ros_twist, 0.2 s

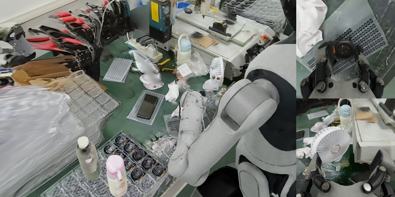R 359 -244 195, 96 15 -25, 15 -99 1, 120. L 305 88 18, 20 -32 -93, -89 -46 -3, 45. Camera -245 772 1075, 55 -41 -72, -60 -80 0

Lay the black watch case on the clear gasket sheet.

right_twist: {linear: {x: 0.000, y: 0.000, z: 0.000}, angular: {x: 0.00, y: 0.00, z: 0.00}}
right_gripper: {position: 0.120}
left_twist: {linear: {x: 0.001, y: 0.001, z: 0.001}, angular: {x: 0.00, y: 0.00, z: 0.00}}
left_gripper: {position: 0.000}
